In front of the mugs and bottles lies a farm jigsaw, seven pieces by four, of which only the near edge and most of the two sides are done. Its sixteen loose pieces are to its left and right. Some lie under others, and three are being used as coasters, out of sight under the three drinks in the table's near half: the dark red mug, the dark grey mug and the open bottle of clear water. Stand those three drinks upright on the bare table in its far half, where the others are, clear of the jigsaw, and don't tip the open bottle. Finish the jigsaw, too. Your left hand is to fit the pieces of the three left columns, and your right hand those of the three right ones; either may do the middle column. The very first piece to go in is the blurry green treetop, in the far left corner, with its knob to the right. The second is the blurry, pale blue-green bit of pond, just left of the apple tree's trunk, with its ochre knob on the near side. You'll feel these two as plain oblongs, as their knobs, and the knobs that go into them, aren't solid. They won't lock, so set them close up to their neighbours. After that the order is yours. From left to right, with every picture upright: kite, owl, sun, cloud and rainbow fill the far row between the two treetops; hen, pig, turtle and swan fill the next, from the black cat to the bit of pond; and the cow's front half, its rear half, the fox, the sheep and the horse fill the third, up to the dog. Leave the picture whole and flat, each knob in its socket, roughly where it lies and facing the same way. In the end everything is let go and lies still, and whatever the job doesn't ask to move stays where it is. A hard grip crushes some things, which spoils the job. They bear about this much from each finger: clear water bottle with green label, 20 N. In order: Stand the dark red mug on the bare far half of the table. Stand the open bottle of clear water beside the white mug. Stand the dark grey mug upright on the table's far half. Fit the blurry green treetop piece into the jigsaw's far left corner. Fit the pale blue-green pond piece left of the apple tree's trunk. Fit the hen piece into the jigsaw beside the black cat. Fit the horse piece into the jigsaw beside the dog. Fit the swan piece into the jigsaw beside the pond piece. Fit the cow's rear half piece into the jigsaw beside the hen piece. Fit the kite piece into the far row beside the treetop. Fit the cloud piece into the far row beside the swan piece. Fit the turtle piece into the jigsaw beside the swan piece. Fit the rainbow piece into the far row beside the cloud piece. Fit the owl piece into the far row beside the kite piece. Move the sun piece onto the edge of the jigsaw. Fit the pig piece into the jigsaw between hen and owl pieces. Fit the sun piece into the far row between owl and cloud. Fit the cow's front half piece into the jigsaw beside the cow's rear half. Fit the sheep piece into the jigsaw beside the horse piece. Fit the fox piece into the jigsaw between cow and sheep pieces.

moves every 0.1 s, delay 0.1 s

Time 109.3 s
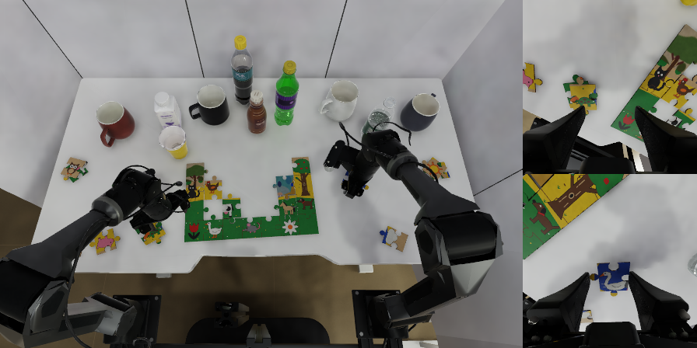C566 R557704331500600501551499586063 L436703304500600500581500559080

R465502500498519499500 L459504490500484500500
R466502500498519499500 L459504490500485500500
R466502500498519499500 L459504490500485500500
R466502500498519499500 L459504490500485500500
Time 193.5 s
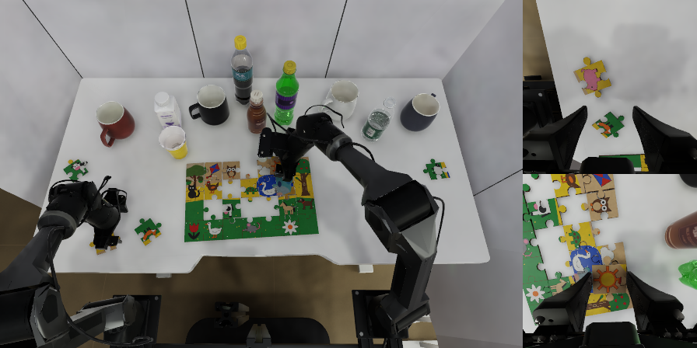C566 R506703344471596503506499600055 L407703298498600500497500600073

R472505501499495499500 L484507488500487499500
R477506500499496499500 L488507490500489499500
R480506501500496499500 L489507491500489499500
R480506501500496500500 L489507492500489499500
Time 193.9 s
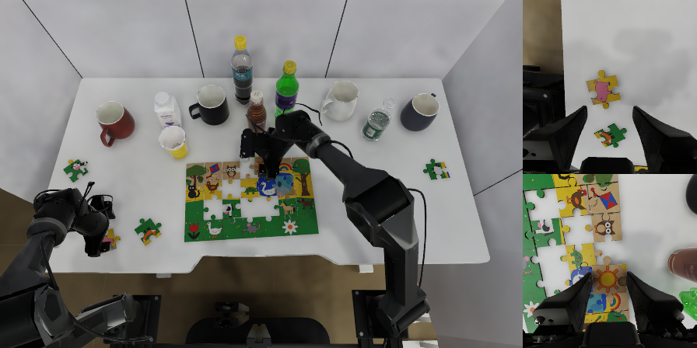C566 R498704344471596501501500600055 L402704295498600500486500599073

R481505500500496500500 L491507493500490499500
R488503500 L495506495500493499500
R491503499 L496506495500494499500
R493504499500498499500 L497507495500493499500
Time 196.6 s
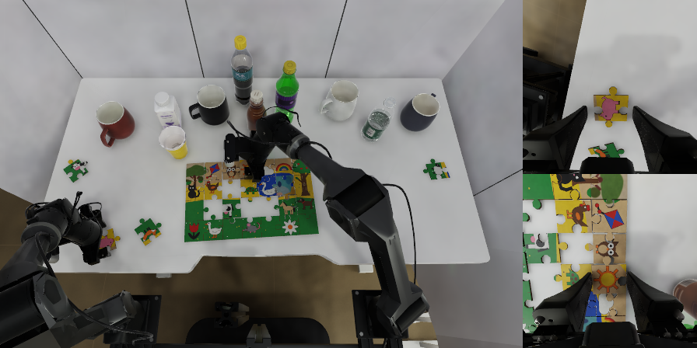C566 R488709344471596498493500600055 L397710292499600499467500594073

L502504501
L501502501
L501502501
L501501501
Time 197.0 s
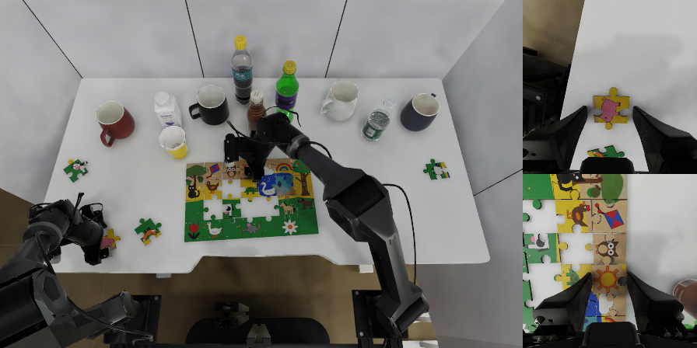C566 R488709344471596498493500600055 L397711292499600500466500594073

L501501501
L501502501
L501502501
L501501501
L501501501501500500476
L501502501500500500476
L502501500500500499488
L502499499500500499494
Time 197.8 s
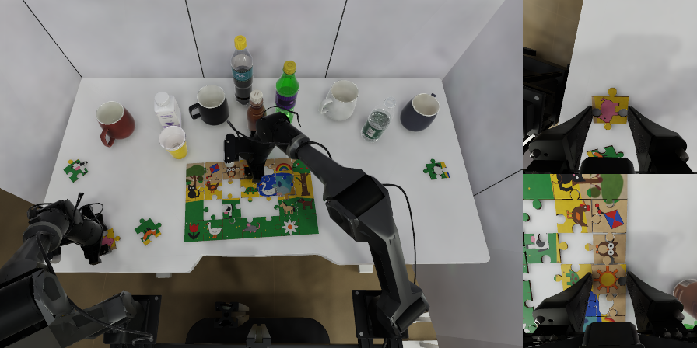C566 R488709344471596498493500600055 L397711292498600500466499594056

L502498499500501500495
L502499499500501500495
L502499500500500500504
hold
L502486499
L501474499
L500476500
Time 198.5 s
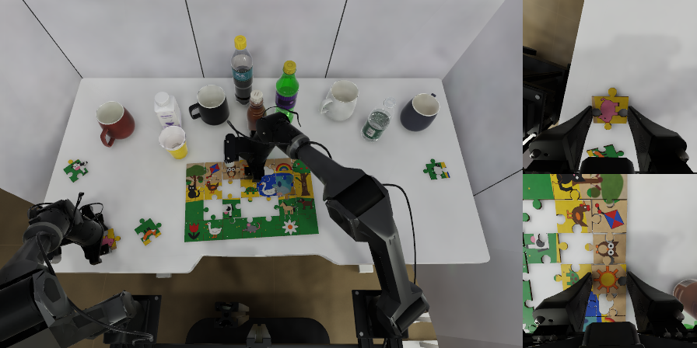C566 R488709344471596498493500600055 L398710292499600500466500594056

L499483501
L499491501
L499493502
L499494503
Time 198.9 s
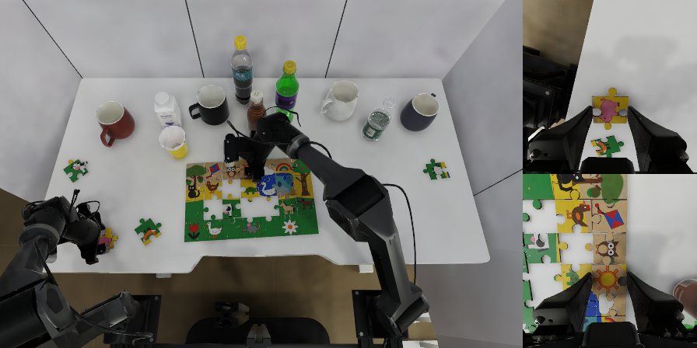C566 R488709344471596498493500600055 L398706291499600499466501594056

L499494503
L499495502
L499497501
hold
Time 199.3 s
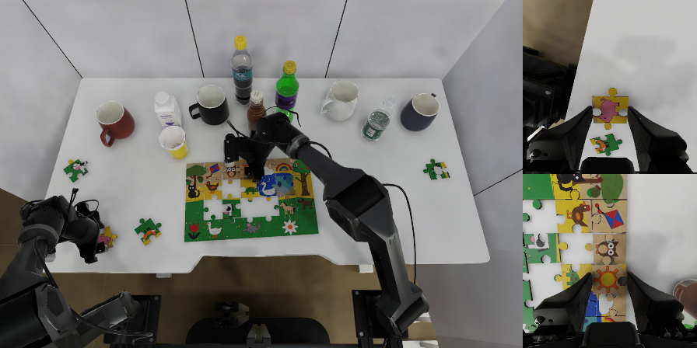C566 R488709344471596498493500600055 L398705292499600500466499594056

hold
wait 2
R505498500500504500500 L507500503500509500500
R510496499500508500500 L514499506500517500500
R515494499500511500500 L519499508500523500500
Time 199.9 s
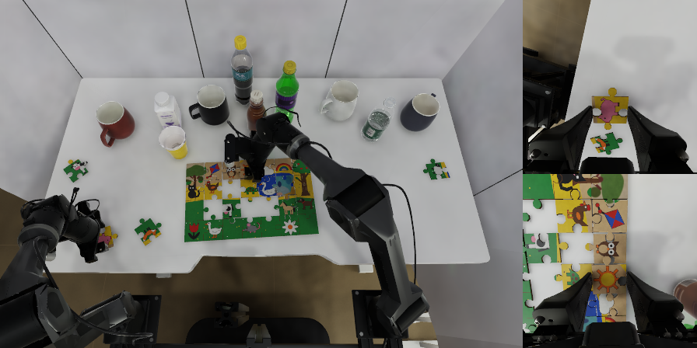C566 R488709344471596497494501600055 L399705292499600500470499595056

R517492501501513500500 L521499509499525500500
R518493503501513500500 L521499509499525500500
R520495504502513500500 L521499509499525500500
R521497505502513500500 L521500508499525500500
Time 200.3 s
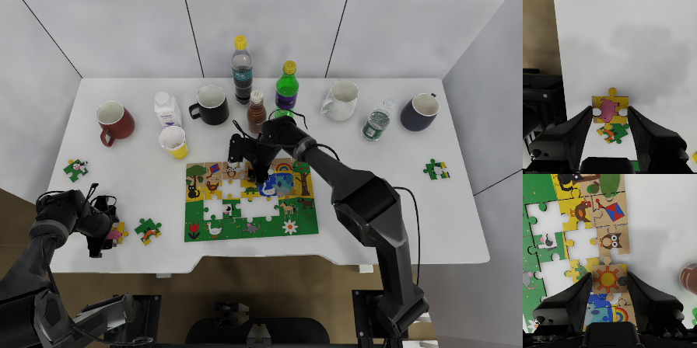C566 R493707341471596499506503600055 L407704296500600501500499600056

R521498505502513500500 L520501508499525501500
R521498505502513500500 L520502507498526501500
R521498504502514499500 L520503507498526501500
R521498504503513499500 L520503507498526501500
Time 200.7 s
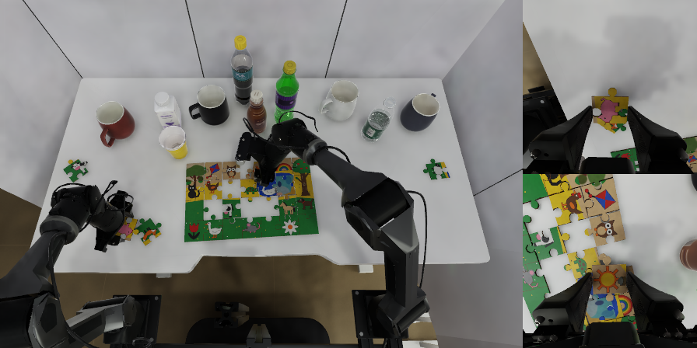C566 R498707341471596503519503598055 L414703299500600502528498596056

R521498504503513499500 L520503508498526501500
R522499505503513500500 L519502508498526501500
R522499505502513500500 L519502508498526502500
R522499504502513500500 L519503508498526502500
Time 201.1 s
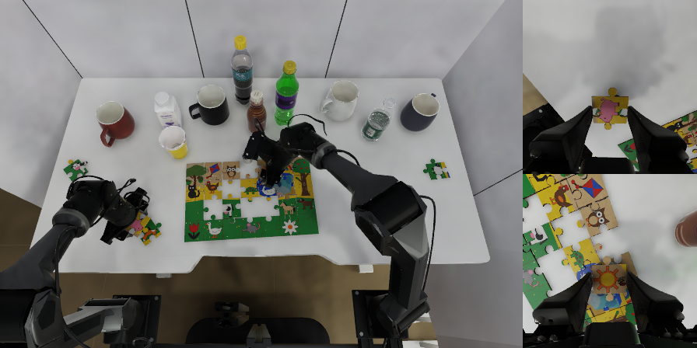C566 R504706341472596507532502595055 L421703302500600502554498584056

R522499504502513499500 L520503508498525502500
R522499503503513499500 L520503508499525501500
R522499504503513499500 L520503508499526501500
R522499504502513500500 L519503508499526501500
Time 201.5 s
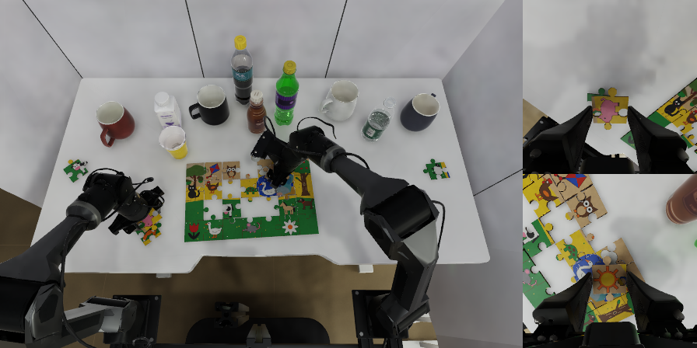C566 R509706340474596510543502590055 L427703305500600502573499569056

R521499504502513500500 L520503508498526502500
R522499503502513500500 L520503508498526502500
R522499503503513499500 L520503508499526502500
R522499503503513499500 L519503508499526502500
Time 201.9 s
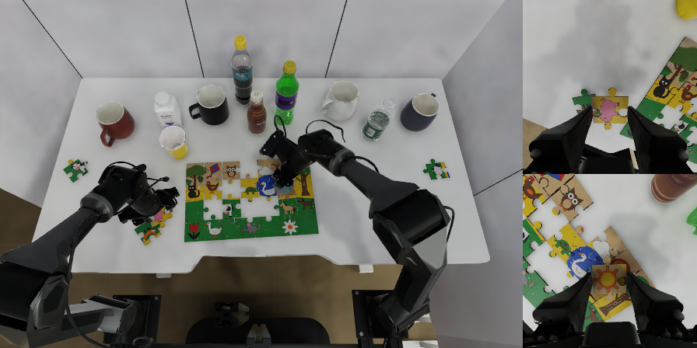C566 R514706340475596513554502584055 L434702308500600502589499545056

R522499503503513499500 L519503509499526502500
R521499503502512499500 L519504509499526502500
R521499503502512500500 L520504508499526502500
R522499503502512500500 L520504508499526501500
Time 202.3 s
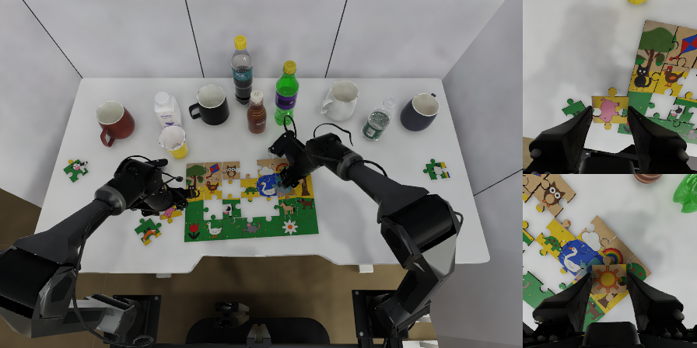C566 R520706340478596517566501575055 L441702311500600502599500515056

R522500503502513500500 L520503508499526501500
R522500502503513499500 L520503509499526502500
R522500502503513499500 L521503509499526502500
R522499502503512499500 L520504508499526502500
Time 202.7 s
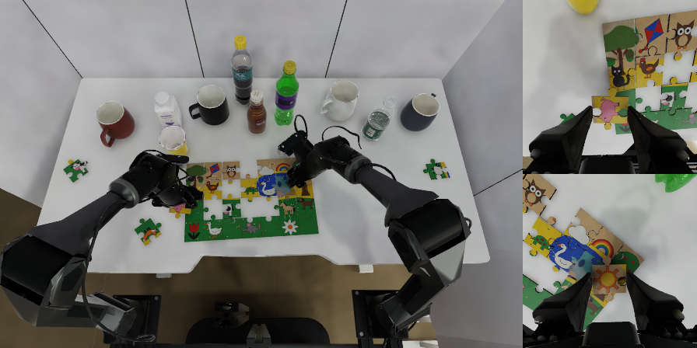C566 R526706339481596520575501566055 L448702315501600502599500487056

R522499503502512499500 L520504508499527501500
R521499503502512500500 L520504508499526501500
R521500502502512500500 L520504509500526501500
R521500501502512499500 L521504508500526501500
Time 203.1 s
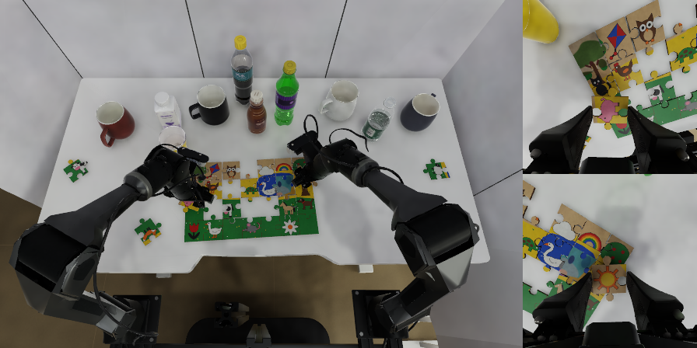C566 R531706339484596522582501557055 L454702317501600502593500462056

R522500501502513499500 L521504508500526502500
R522500502503513499500 L521504508499526502500
R522501502503512499500 L520505508499526502500
R521501502503512500500 L520505509499526501500
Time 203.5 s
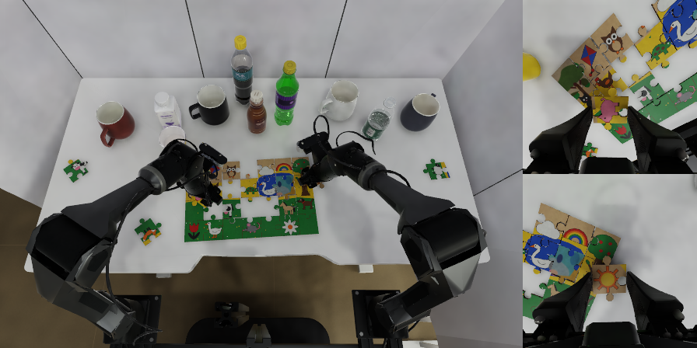C566 R537706338488596524590500544055 L461702321502600502576500435056

R521502501502512500500 L520505509500526501500
R520503501502512500500 L521506508500526501500
R520504501502512499500 L521506508500526501500
R519504502502512499500 L520509507499526501500
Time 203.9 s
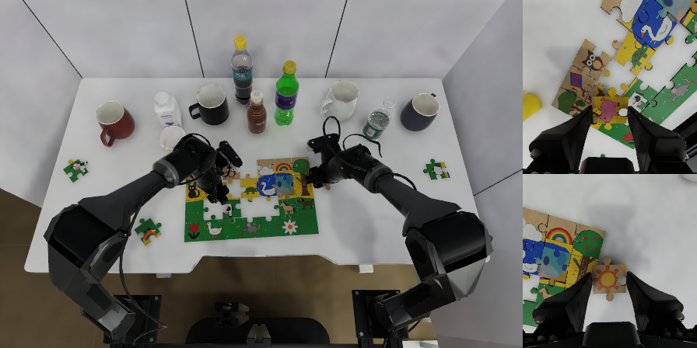C566 R542707338491596525594500534055 L467702324502600502557501418056

R517504502503511499500 L518510507499525501500
R513502502503508499500 L513509504499518501500
R511502502503507499500 L511510503499516501500
R510502502502507500500 L510510502499515501500
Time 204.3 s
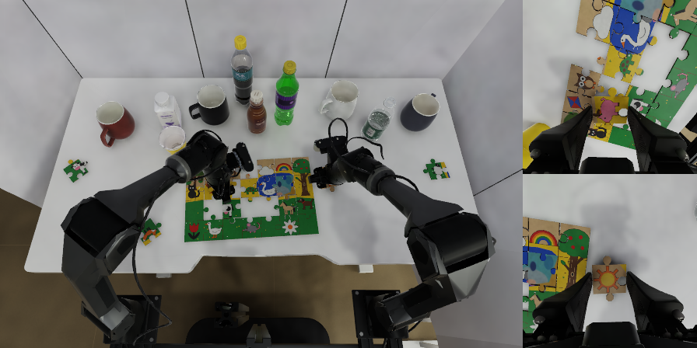C566 R546708338495596526597499523055 L473704327502600502534501406056

R510503502502507500500 L510510502499515501500
R508502502502506500500 L508509501499511501500
R508502502502505499500 L506509500499511500500
R508503502502506499500 L506511500499512500500
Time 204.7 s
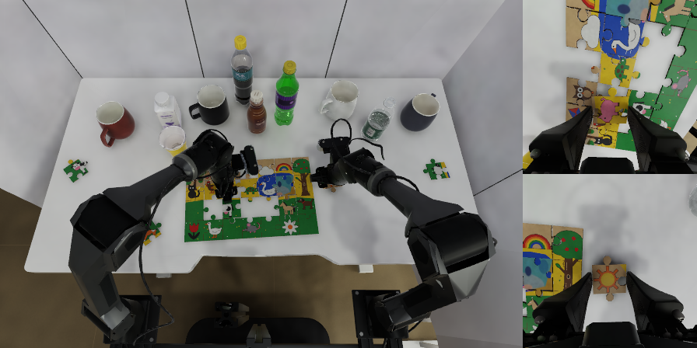C566 R548709338496596527599499517055 L475705328502600502521501402056

R509504501502506499500 L506512501499514500500
R508504501502506500500 L507511501499513500500
R506503501501503500500 L506509501499508500500
R505502502 L505506500499504499500
